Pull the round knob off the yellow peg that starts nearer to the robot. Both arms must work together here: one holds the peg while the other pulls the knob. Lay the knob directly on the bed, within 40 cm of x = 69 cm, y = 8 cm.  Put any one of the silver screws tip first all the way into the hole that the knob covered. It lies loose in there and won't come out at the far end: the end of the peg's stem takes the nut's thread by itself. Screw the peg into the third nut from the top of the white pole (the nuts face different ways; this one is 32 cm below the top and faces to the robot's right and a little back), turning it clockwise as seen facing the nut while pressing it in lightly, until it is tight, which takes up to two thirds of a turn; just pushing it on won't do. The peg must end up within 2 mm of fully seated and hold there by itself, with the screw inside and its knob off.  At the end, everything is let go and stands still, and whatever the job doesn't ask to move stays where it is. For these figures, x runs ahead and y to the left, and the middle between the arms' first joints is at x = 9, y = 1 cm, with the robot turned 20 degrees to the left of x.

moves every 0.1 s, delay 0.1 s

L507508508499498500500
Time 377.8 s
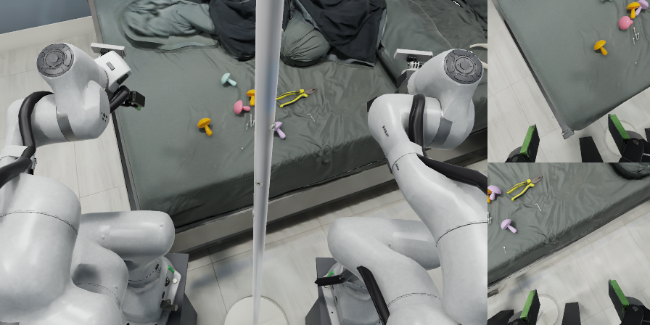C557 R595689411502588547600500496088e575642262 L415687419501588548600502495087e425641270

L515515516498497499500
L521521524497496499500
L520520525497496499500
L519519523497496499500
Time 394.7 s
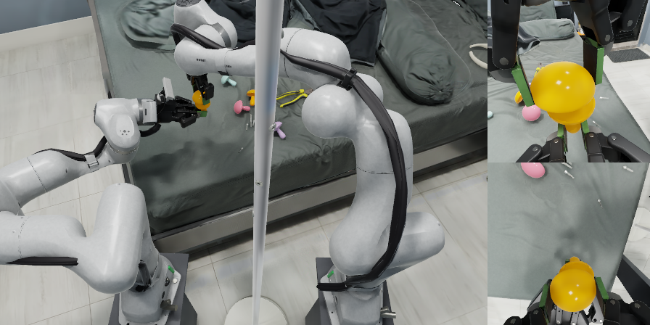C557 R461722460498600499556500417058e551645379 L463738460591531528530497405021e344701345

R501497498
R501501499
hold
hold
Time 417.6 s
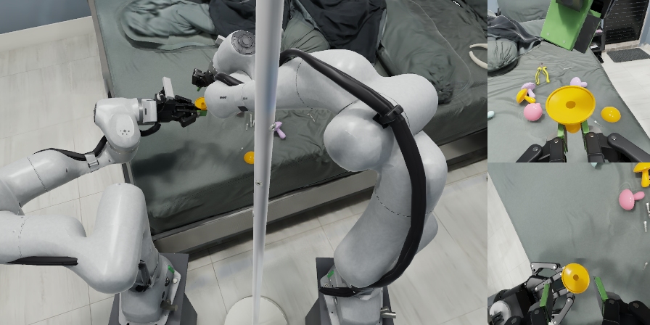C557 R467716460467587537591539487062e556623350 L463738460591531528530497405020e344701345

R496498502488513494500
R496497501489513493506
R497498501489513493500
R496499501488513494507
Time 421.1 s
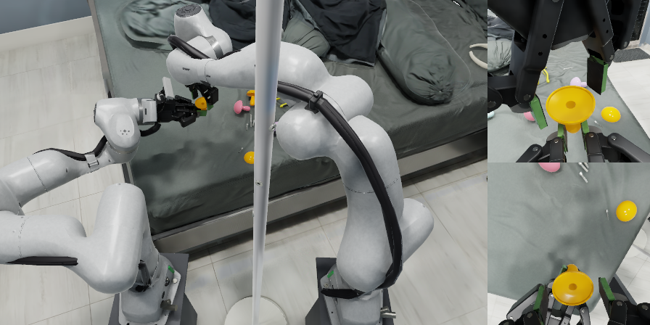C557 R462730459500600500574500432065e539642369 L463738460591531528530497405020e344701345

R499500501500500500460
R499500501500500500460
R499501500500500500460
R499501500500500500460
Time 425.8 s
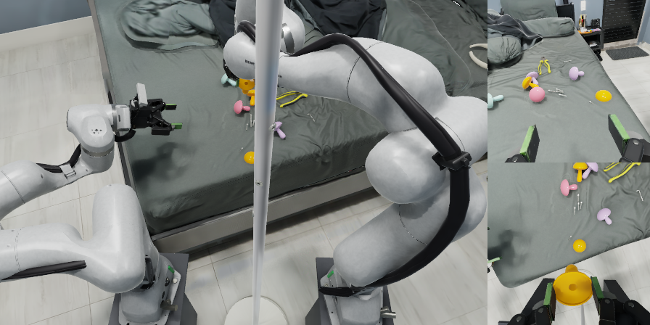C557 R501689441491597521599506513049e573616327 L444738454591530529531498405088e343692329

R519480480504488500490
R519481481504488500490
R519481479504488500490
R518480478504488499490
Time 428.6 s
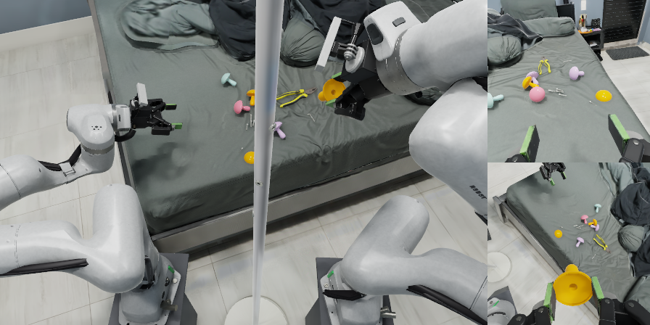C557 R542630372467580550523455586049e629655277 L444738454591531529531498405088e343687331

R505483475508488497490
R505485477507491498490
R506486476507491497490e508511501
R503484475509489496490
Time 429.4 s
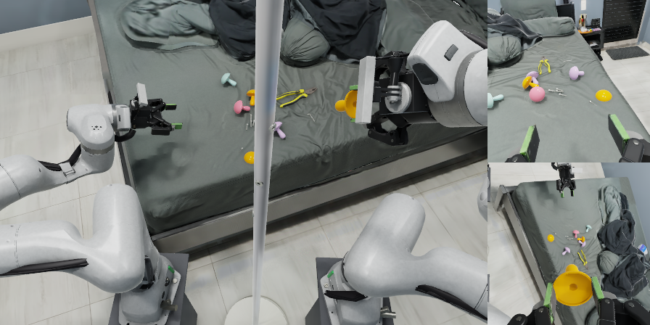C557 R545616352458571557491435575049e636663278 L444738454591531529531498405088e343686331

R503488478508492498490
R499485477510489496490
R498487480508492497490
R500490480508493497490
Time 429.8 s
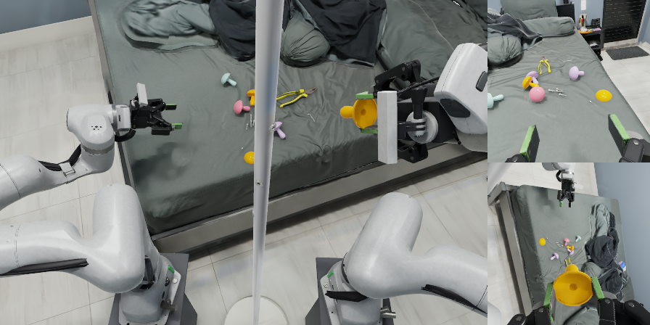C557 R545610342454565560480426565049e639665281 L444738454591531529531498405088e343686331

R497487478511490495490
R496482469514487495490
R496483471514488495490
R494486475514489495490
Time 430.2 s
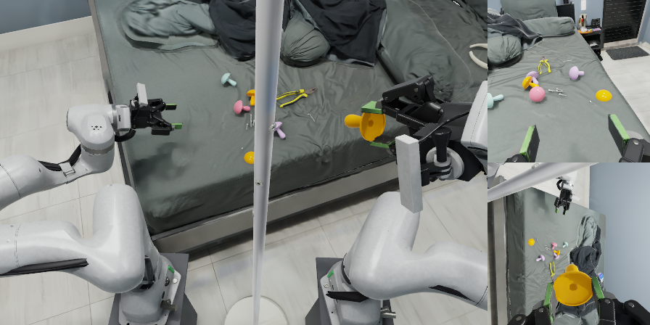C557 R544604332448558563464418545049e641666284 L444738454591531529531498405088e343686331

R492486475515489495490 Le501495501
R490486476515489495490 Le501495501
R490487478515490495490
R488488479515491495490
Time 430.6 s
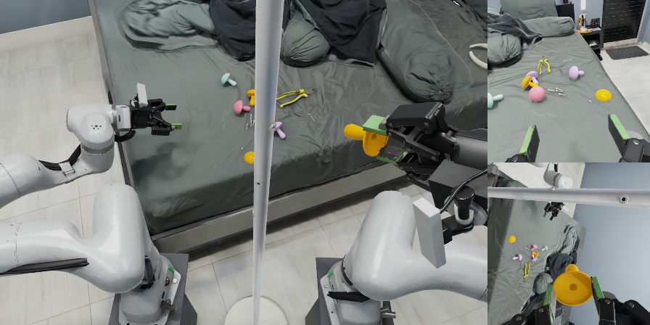C557 R540598320442546567451415516049e644666288 L444738454591531528530498405088e344685331

R487489480516491495490e505495516
R486489482516491495490e505495517
R486491483516491495490
R485492486517492495490
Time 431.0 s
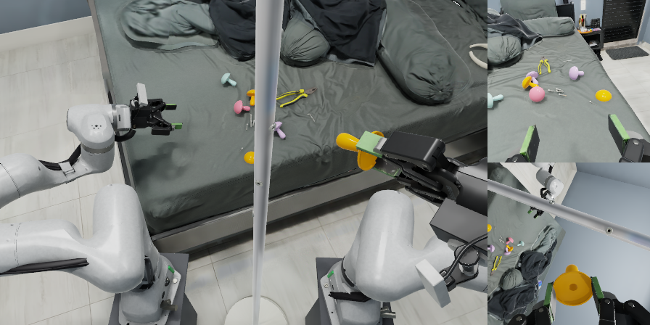C557 R535594313437537569444418492049e645666291 L444738454591531528531498405088e344685331

R484493486517493495490
R483494488517494495490
R484494490517494495490
R484496492517494495490
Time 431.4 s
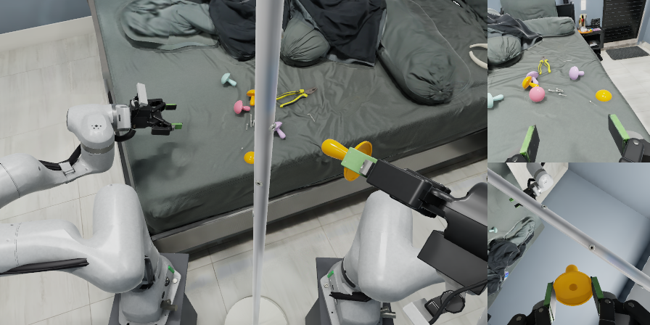C557 R529591308434524571439428467049e646665294 L444738454591531528531498405088e344685331

R486497494516495495490
R490498497510497497490
R492499498509498498490
R492498497511497497490
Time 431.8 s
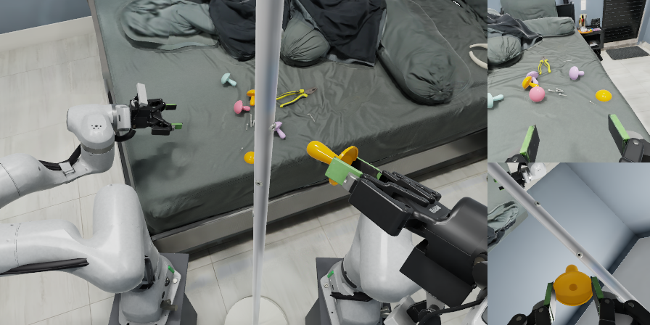C557 R525590306431514571436441450049e647665298 L444738454591531528531498405088e344685331

R491500497511497498490e503499512
R494500499507498499490
R494500500508498498490
R492499500511499497490
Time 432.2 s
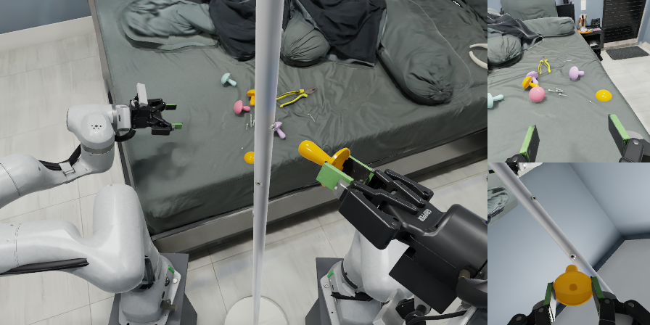C557 R523590306430508571436449442049e648665300 L444738454591531528531498405088e344685331

R491500500512499497490
R495501500507499498490
hold
hold
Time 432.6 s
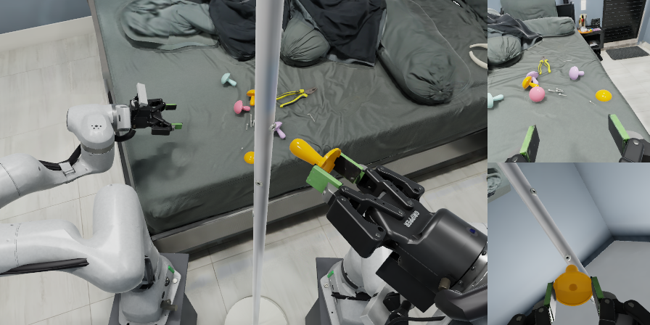C557 R521590306430503571435458437049e649666302 L444738454591531528531498405088e344685331

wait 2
R500501503500499500490
R499502506500498500490
R497503509500495501490
R495504511500494501490
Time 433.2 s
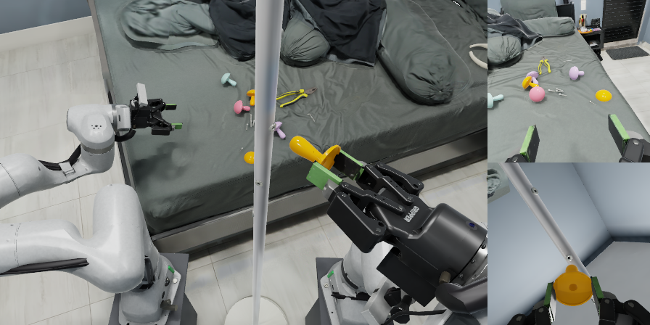C557 R520590308428503569437458435049e650666304 L444738454591531528531498405088e344685331

R493504511500495500490
R493502508e501496513
R494500505
R495500502
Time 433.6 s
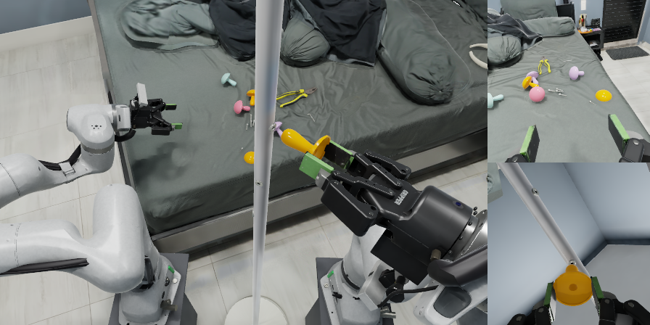C557 R518591312425503566439458433049e651667308 L444738454591531528531498405088e344685331

R495500503
R495499503
R493500505
R493500504
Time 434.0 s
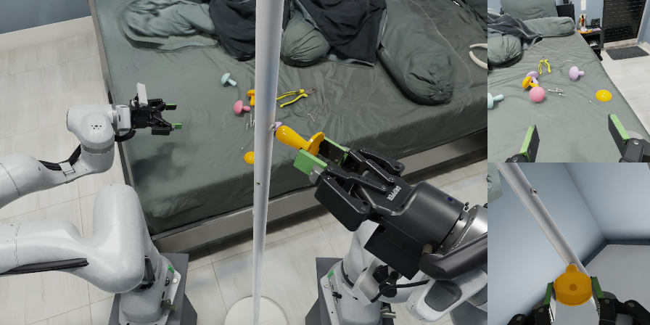C557 R516591313425503566439458432049e651666309 L444738454591531528531498405088e344685331

R496500503e499496506
R498500501e500497506
hold
hold
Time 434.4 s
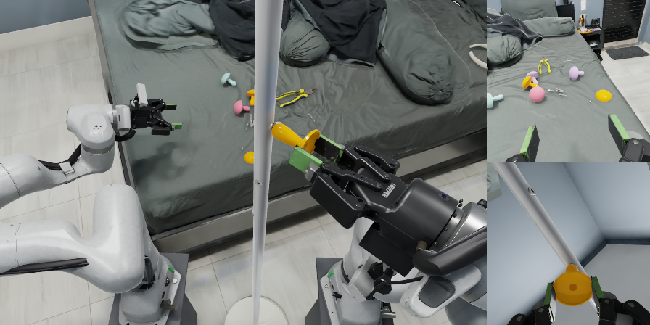C557 R516591314425502566440458432049e650665310 L444738454591531528531498405088e344685331

R498500501
R498500501
hold
hold
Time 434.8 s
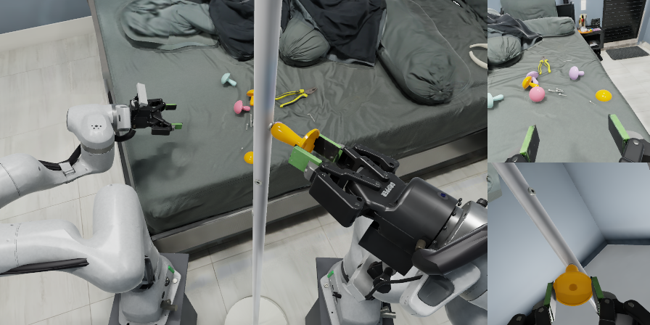C557 R515591314425503566441454434049e650665309 L444738454591531528531498405088e344685331

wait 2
R499500499491500508490
R500500499483500515490
R500500500475501522490
R501500500468501527490
R500500500467501529490
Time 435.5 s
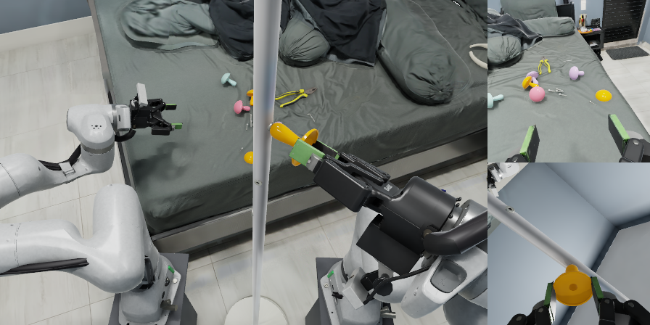C557 R515591314424503565464415462049e650668302 L444738454591531528531498405088e344685331

R500500499467502528490
R501500499467502528490
R500500498467501528490e495512477
R500500499468501528490e495512479
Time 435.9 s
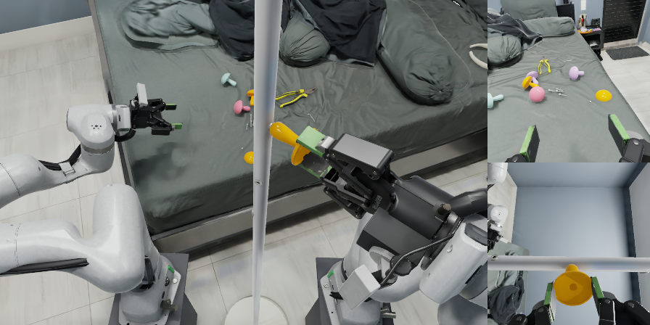C557 R515591314425503566505401511049e648673291 L444738454591531528531498405088e344685331

R500500499468501528490
R501500500467501528490
R500500500467502529490
R500500499467502529490
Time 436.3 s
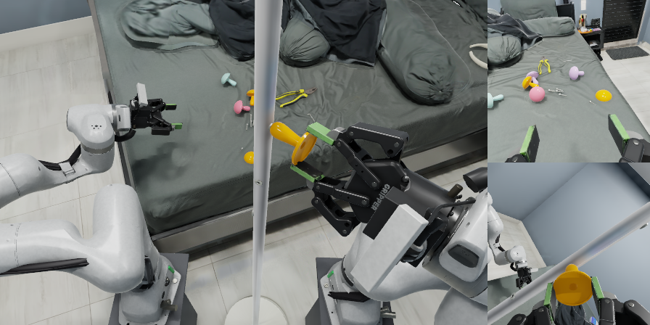C557 R515591315424504565539423550051e645677283 L444738454591531528531498405088e344685331

R501501499465502530460e491511481
R501501499480501517460e497505494
R501502499496500503460
R501501499500499499460
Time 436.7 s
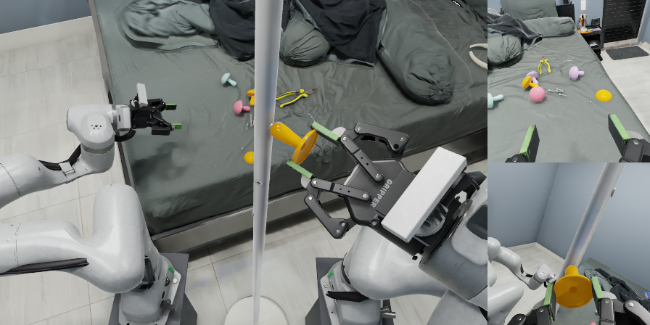C557 R515591314425503566557454568048e642680277 L444738454591531528531498405088e344685331

R501501500500499499460
R500501500500500499460
hold
hold
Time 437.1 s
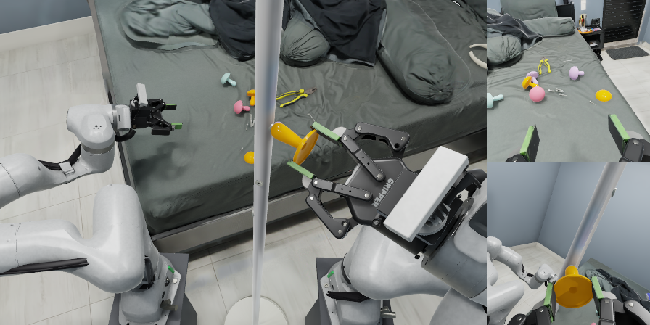C557 R515591314424503565557453568048e642680277 L444738454591531528531498405088e344685331

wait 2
R500501500493500506490
R500501500486501512490
R500501500478501519490
R500501500473501524490e492510485
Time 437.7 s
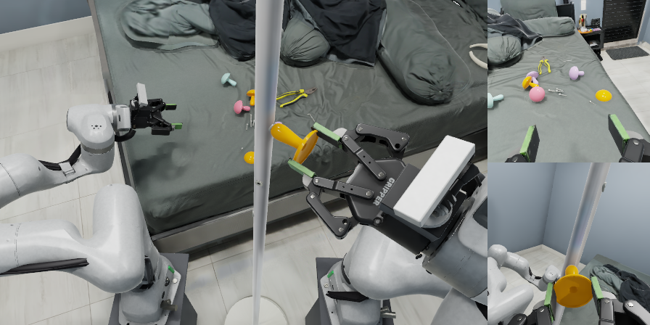C557 R515591314424504565563475574049e641681275 L444738454591531528531498405088e344685331

R500501500471501526460e492509487
R501503500470501524460
R500501499483500514460
R500499499496501504460
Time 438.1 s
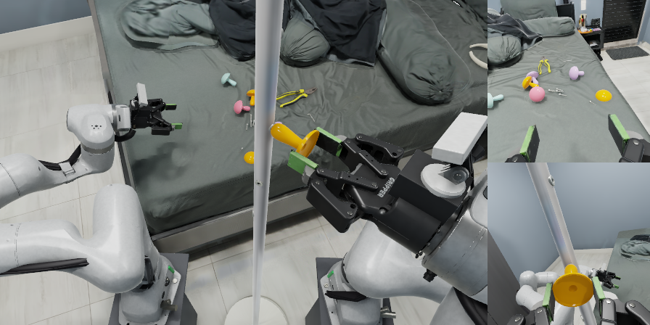C557 R515592315424504565564522573050e638684271 L444738454591531528531498405088e344685331

R500498499500500501460
R501498499500499501460
R501498499500499501460
hold
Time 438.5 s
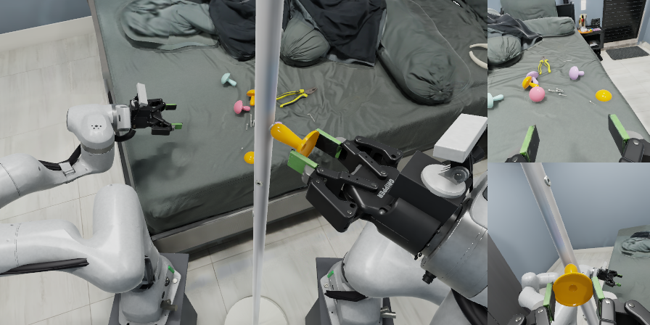C557 R515592315425504565565522573050e637684269 L444738454591531528531498405088e344685331

hold
hold
hold
hold
hold
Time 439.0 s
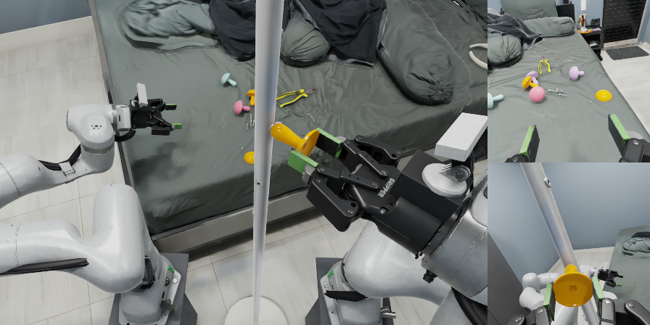C557 R515591315424504565564523573050e637684270 L444738454591531528531498405088e344685331

R500500499500500500519
R500500499500500500519
R500500499500500500519
R500501500500500500514
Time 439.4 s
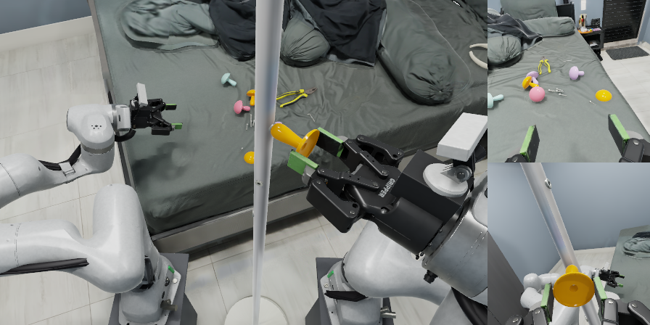C557 R515591314424503565564523574064e637684270 L444738454591531528531498405088e344685331

hold
hold
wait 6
R505500496
R511500491
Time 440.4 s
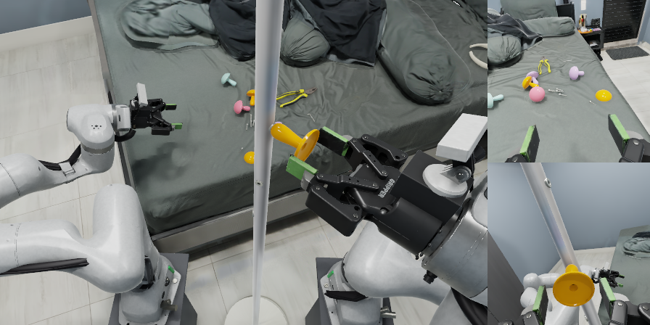C557 R516591314424503565564523573069e638685270 L444738454591531528531498405088e344685331

R516500486500500500512
R516500486500500499512e513501516
R512500489500500499509e515496520
R507499494
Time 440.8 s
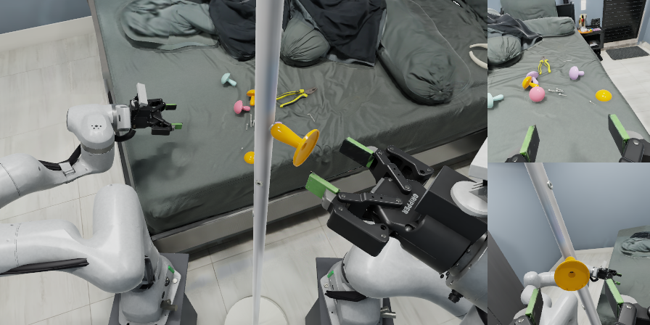C557 R522591308424503565564522573081e640688272 L444738454591531528531498405088e344685331

R505499496500499500507
R505498496500501501507
R506498495500501501507e508495513
R506500494e511492519
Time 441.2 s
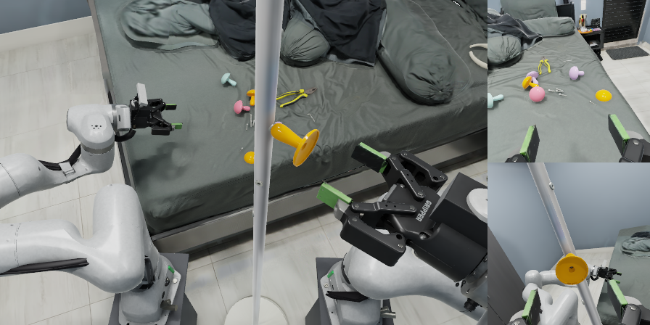C557 R524591307425502566564523573087e643687276 L444738454591531528531498405088e344685331

R505500495
R506499495
R506498496e505493511
R503498498e504493509
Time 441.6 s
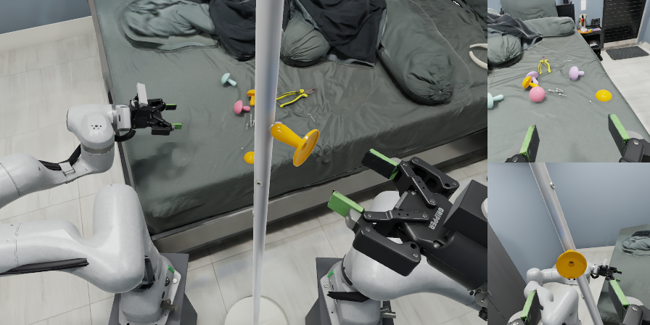C557 R527591305424503565564523573087e646686281 L444738454591531528531498405088e344685331

hold
hold
hold
hold
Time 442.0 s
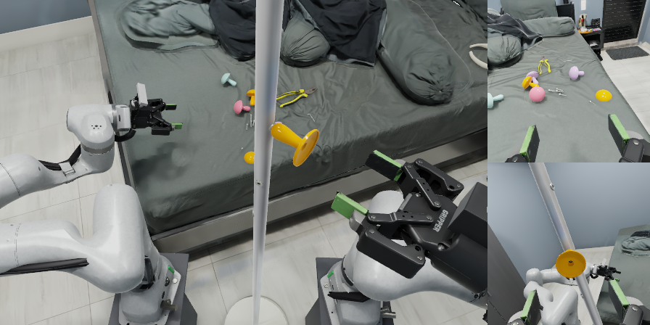C557 R527591305424503565564523573087e647685283 L444738454591531528531498405088e344685331

hold
hold
hold
hold
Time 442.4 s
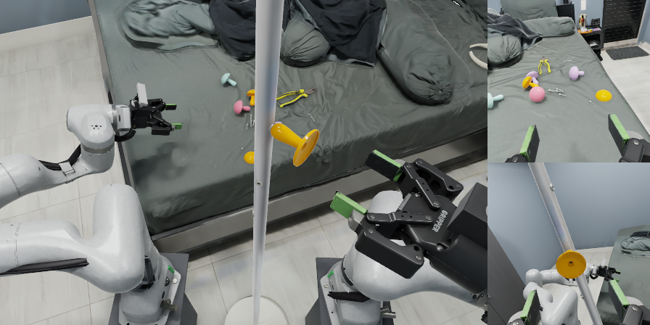C557 R527591305424503565564523573087e647685283 L444738454591531528531498405088e344685331

hold
hold
hold
hold
hold
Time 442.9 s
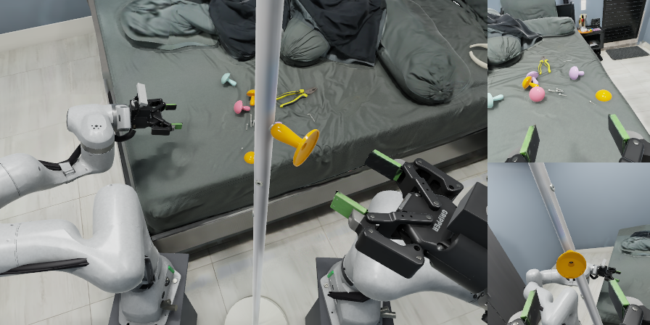C557 R527591305424503565564523573087e647684283 L444738454591531528531498405088e344685331

hold
hold
hold
hold
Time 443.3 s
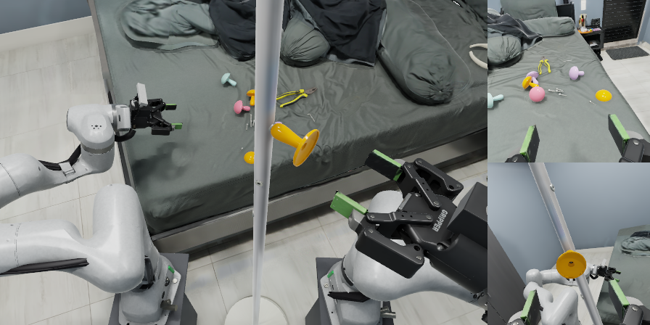C557 R527591305424503565564523573087e647684283 L444738454591531528531498405088e344685331

hold
hold
hold
hold
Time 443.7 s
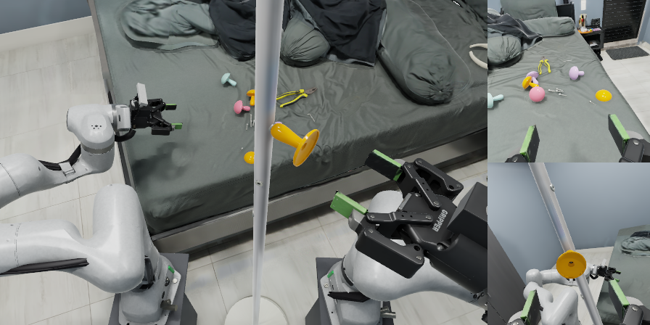C557 R527591305424503565564523573087e647684283 L444738454591531528531498405088e344685331

done
